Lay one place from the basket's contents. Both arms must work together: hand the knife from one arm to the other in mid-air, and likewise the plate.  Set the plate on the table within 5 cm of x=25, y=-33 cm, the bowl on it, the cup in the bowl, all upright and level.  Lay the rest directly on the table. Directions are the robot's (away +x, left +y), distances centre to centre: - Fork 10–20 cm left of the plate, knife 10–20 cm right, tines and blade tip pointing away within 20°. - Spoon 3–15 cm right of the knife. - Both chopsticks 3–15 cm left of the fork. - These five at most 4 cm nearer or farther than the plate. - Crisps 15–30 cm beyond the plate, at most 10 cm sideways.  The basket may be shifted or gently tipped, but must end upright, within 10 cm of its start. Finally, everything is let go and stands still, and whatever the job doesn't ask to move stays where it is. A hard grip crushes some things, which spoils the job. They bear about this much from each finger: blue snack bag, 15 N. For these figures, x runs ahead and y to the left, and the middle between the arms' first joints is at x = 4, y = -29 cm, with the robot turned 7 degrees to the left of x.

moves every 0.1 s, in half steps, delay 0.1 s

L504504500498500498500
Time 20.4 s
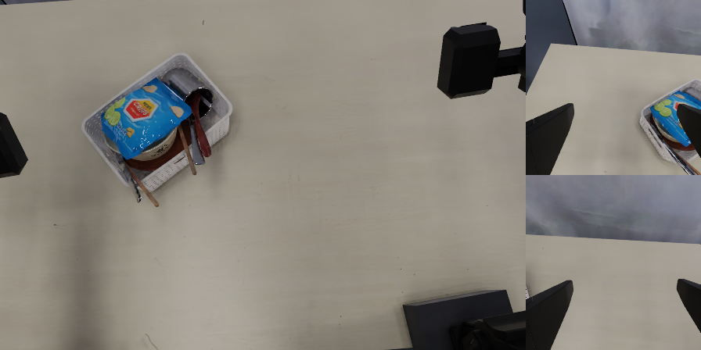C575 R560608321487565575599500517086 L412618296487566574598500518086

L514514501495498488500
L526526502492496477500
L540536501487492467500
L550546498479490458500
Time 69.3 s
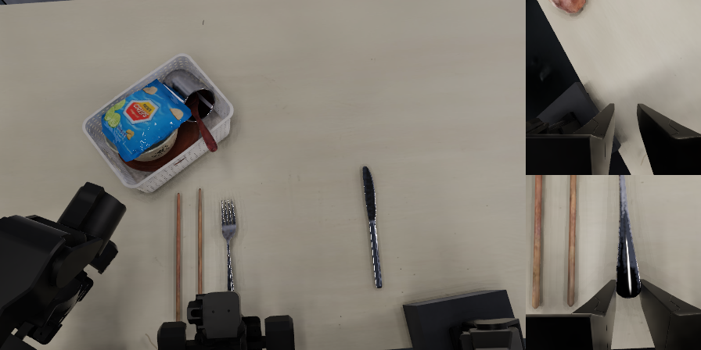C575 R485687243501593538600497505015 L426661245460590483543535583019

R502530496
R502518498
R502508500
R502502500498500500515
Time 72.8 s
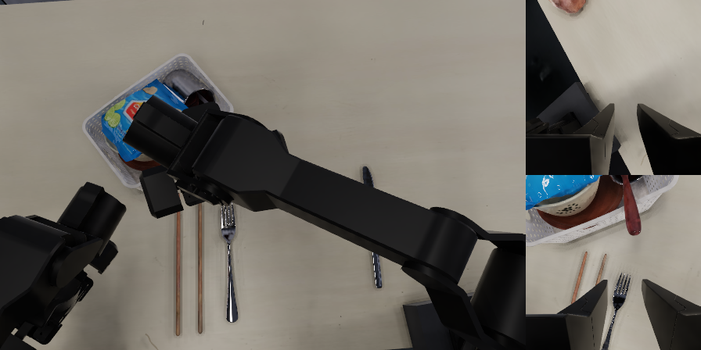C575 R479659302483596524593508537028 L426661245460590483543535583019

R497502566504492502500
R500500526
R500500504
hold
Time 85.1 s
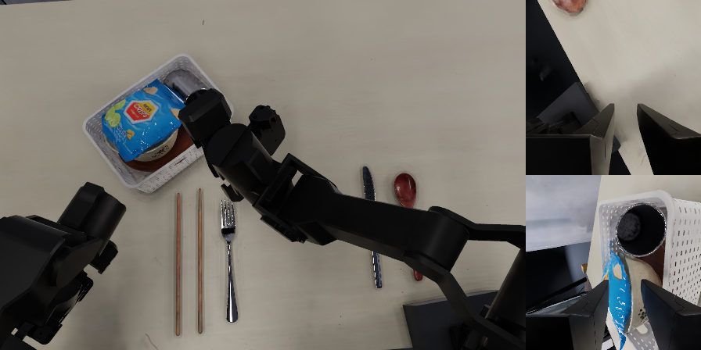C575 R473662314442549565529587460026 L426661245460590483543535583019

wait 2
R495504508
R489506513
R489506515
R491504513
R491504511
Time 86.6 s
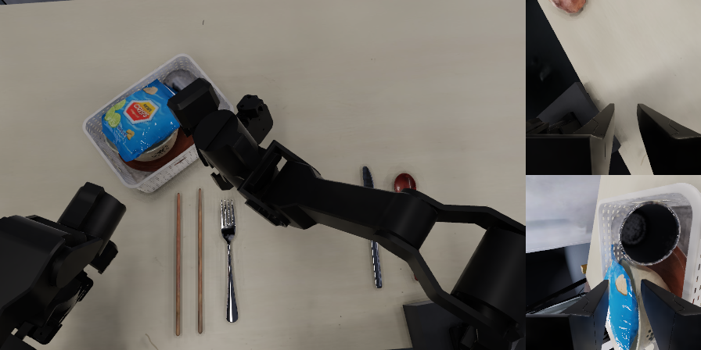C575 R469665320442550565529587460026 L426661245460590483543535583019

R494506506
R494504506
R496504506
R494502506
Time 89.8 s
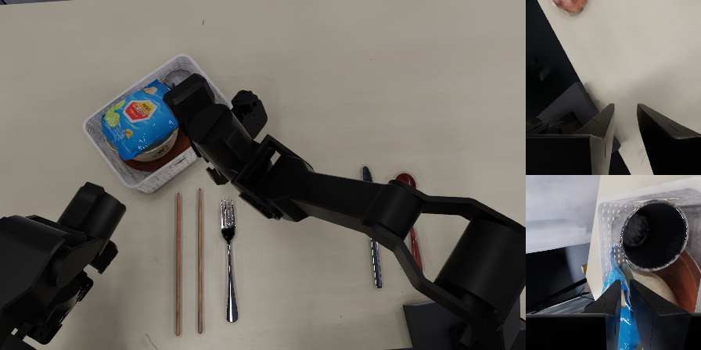C575 R467667322442549565529587460011 L426661245460590483543535583019

hold
hold
hold
hold
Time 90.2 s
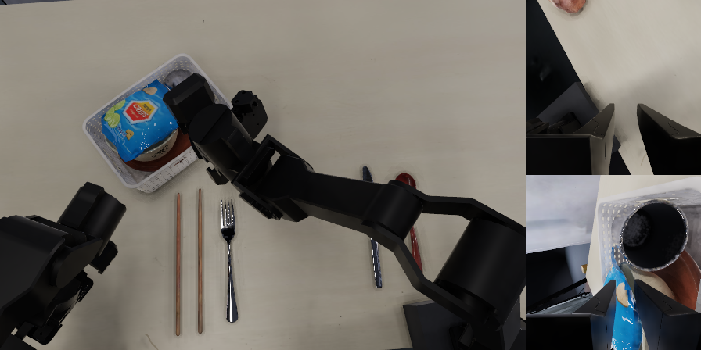C575 R467667322442549565529587460011 L426661245460590483543535583019

hold
R500500500500500500493
R500500500500500500493
hold
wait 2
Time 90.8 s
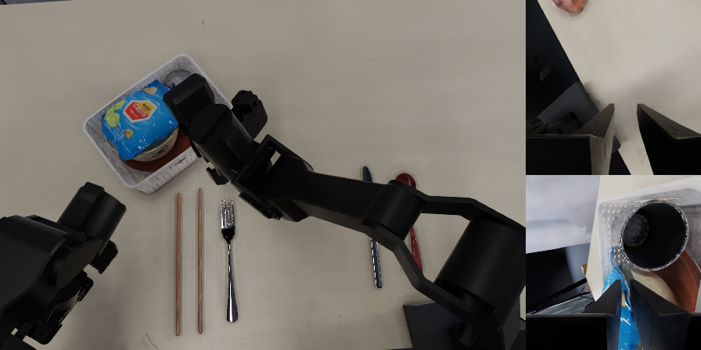C575 R467667322442549565529587460008 L426661245460590483543535583019

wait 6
R500500500500500500508
R500500500500500500508
hold
hold
hold
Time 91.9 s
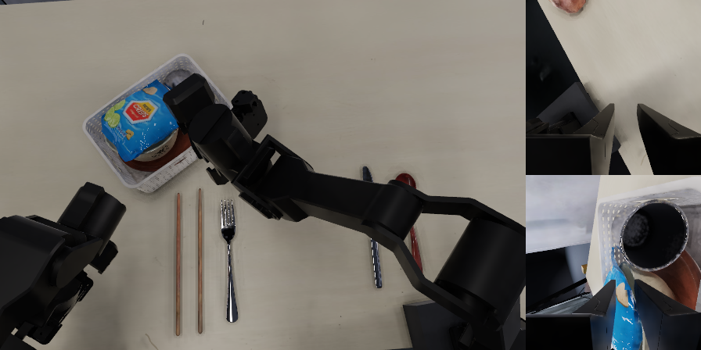C575 R467667322442549565529587460014 L426661245460590483543535583019

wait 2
R498500498
R494498496
R492498495
R496500498
hold
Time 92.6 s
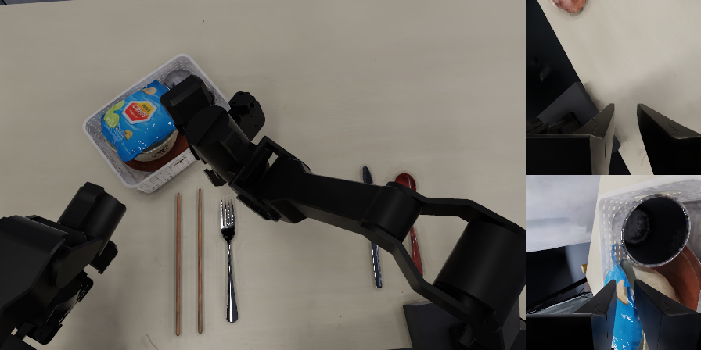C575 R466667321442549565529587460014 L426661245460590483543535583019

R500502500500500500494
R502502500500500500494
hold
hold
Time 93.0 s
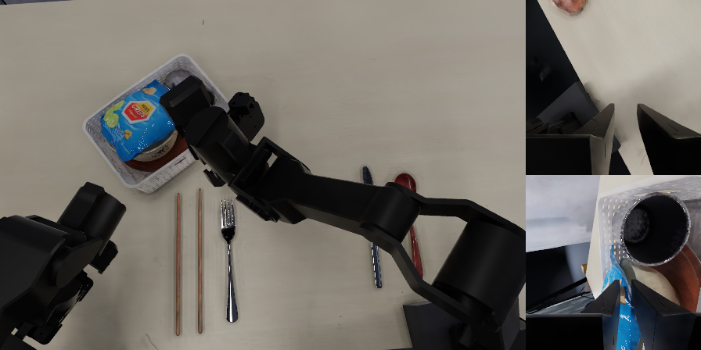C575 R466667321442549565529587460009 L426661245460590483543535583019

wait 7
R500482500
R500464500
R498450502
R498448502
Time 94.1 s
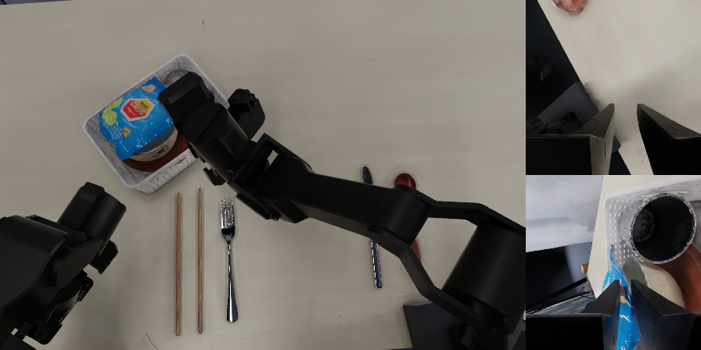C575 R466661321442549565529587460009 L426661245460590483543535583019

R518444503
R536436507
R561436513
R575438516
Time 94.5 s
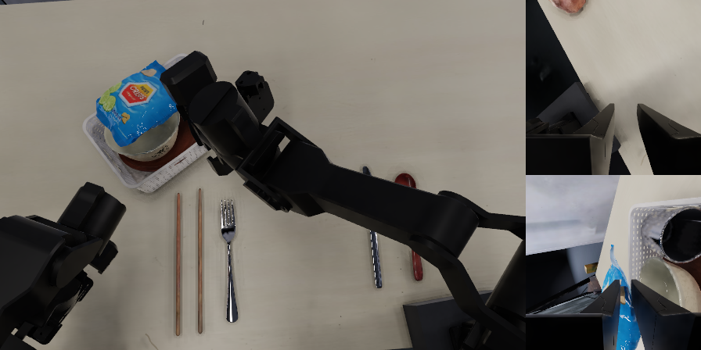C575 R474648323442549565528587460009 L426661245460590483543535583019

R581438517
R581438515
R571446512
R561454511
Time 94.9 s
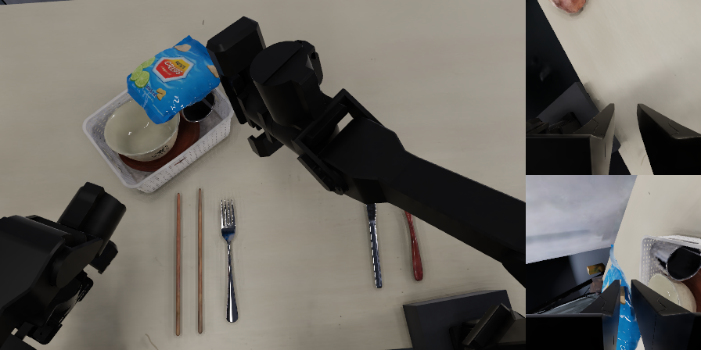C575 R489636326442549565528587459009 L426661245460590483543535583019

R534474507
R510492501
hold
hold
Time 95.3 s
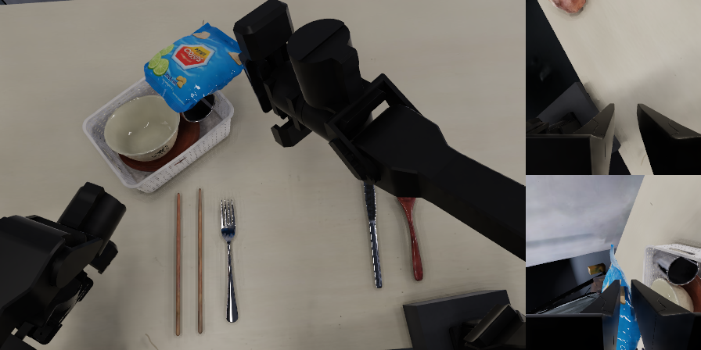C575 R492634326441549564528587459009 L426661245460590483543535583019

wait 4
R512508505500500498500
R543532519504500494500
R584566533507498489500
R618588533509498485500
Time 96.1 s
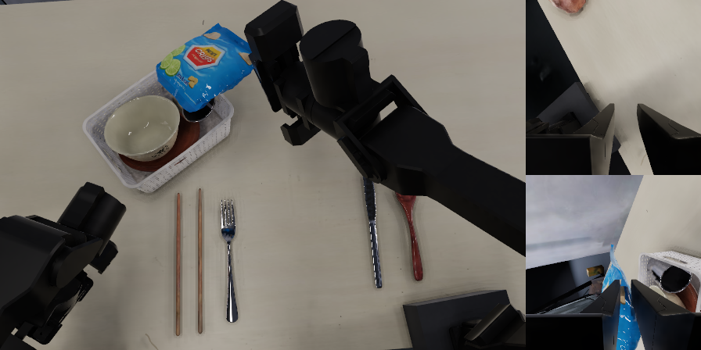C575 R504643331444550566533587462009 L426661245460590483543535583019

R639596523509498483500
R642592505511498483500
R631578490511496485500
R602560480511496489500
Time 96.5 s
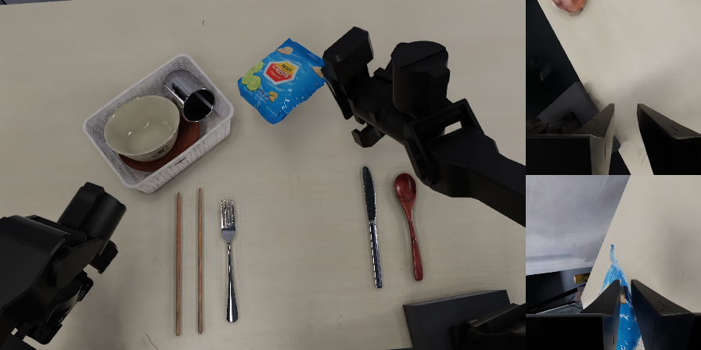C575 R531659331448551568542585468009 L426661245460590483543535583019

R562534483506498494500
R523512490
R502502496
hold
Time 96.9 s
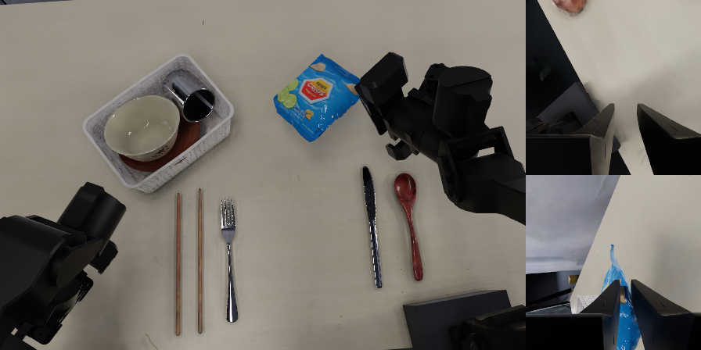C575 R536662330448551569543585470009 L426661245460590483543535583019

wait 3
R500510500
R500522500
R500528500
R500528500
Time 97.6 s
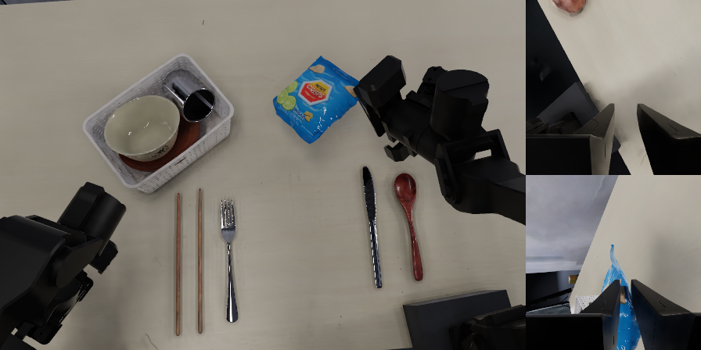C575 R536666330448550569543585471009 L426661245460590483543535583019

R500528500
R500526500
R500528498
R500530500
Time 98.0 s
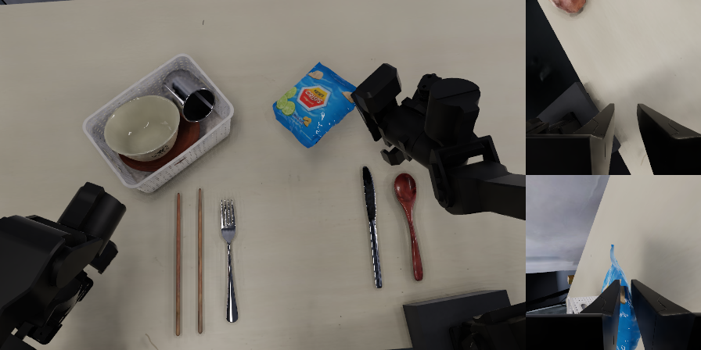C575 R536671329448550569543585471009 L426661245460590483543535583019

R500526500
R500526500
R500530498
R500528498
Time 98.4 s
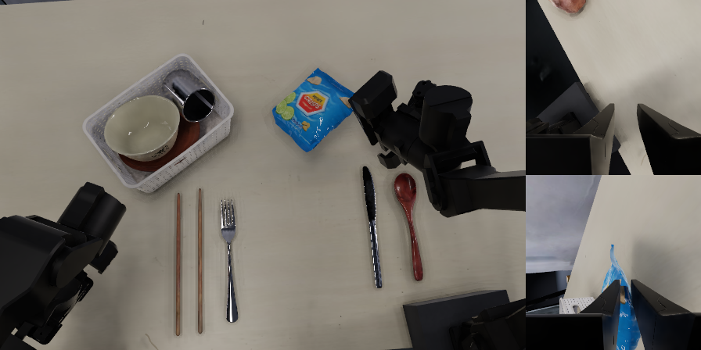C575 R536676329448550569543585471009 L426661245460590483543535583019

R500516500
R500504500
R500500500500500500540
R500500500500500500540
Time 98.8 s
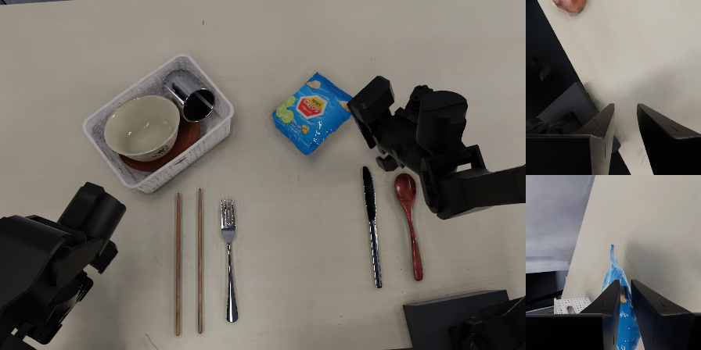C575 R536678329448550569543585471022 L426661245460590483543535583019

R500500500500500500540
R500500500500500500520
R500500500500500500505
hold
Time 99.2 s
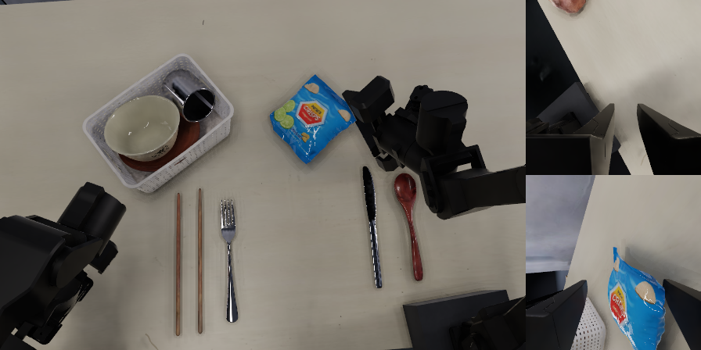C575 R536678329448550569543585471063 L426661245460590483543535583019

hold
hold
R514474481
R529448460
R516442473496496494500
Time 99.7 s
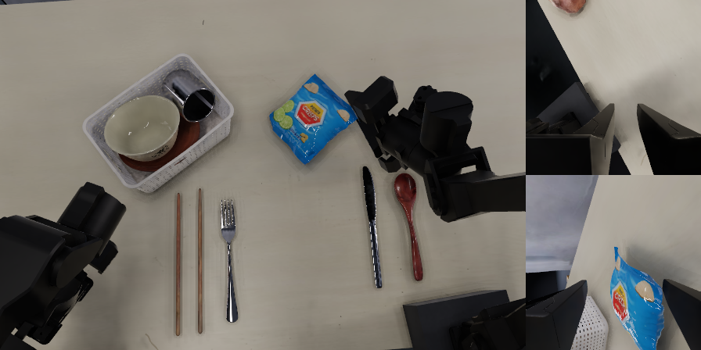C575 R539671325448551569544585470063 L426661245460590483543535583019

R494444500493490487500
R470446526491484485500
R461448539489484483500
R454448546489482483500
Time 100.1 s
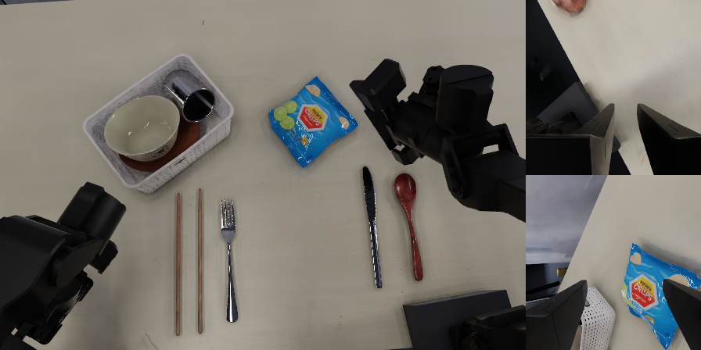C575 R533661330447560559555578470063 L426661245460590483543535583019

R454448550489482481500
R452448550487482481500
R452448550487482481500
R459456541489484485500
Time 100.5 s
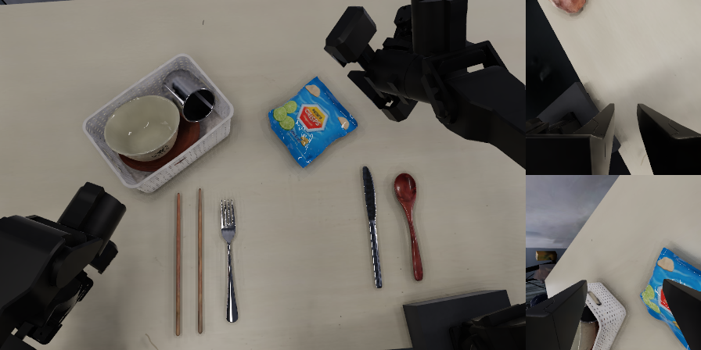C575 R524652340448571549567569471063 L426661245460590483543535583019

R467466533493488487500
R484482519496494494500
R496496506
hold
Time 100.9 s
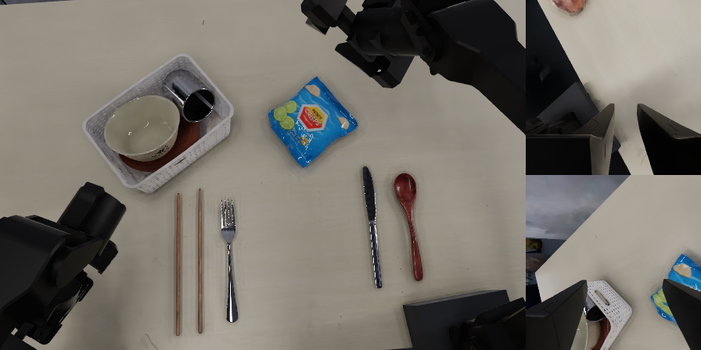C575 R520647344450575543572564473063 L426661245460590483543535583019

hold
hold
R484506497498498496500
R443514491495490492500
R385526477491482483500
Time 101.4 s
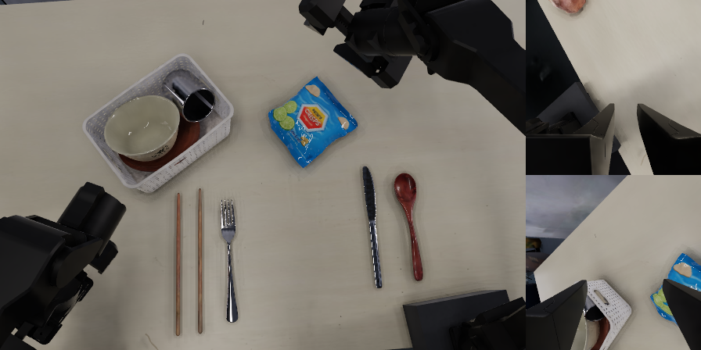C575 R516649343451577541574562474063 L426661245460590483543535583019

R345540456490476475500
R323548430490470471500
R325552410492468469500
R344550399498470470500
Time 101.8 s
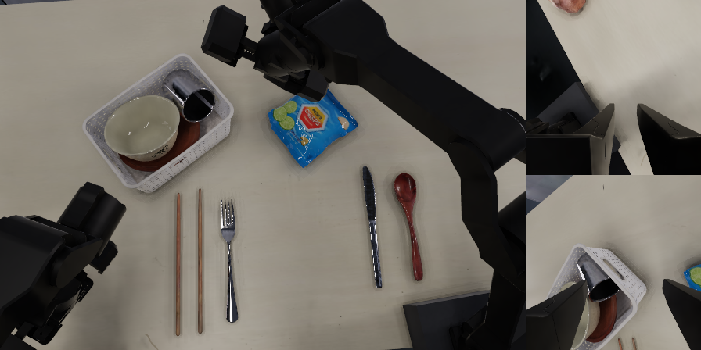C575 R483658330459588526589545488063 L426661245460590483543535583019

R379542408502476474500
R429528438501486484500
R472510476500494494500
R496502498
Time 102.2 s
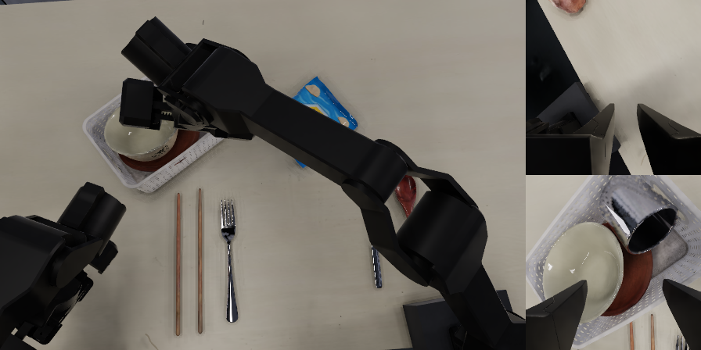C575 R466665317468592522594533499063 L426661245460590483543535583019

hold
hold
hold
hold
R496510504500500500461
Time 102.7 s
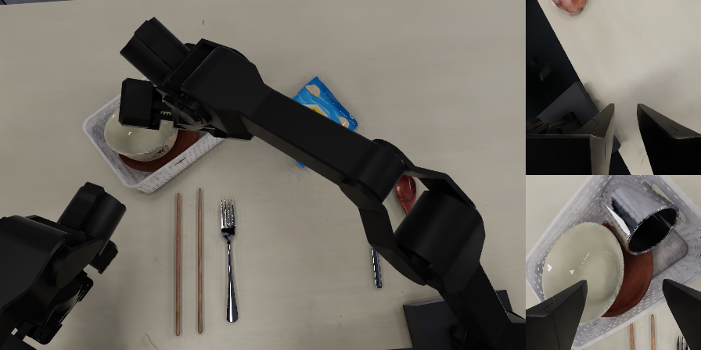C575 R466665317468592522594533499056 L426661245460590483543535583019

R493520507498502500461
R489526509498500500475
R489528507
R493520507500500500509
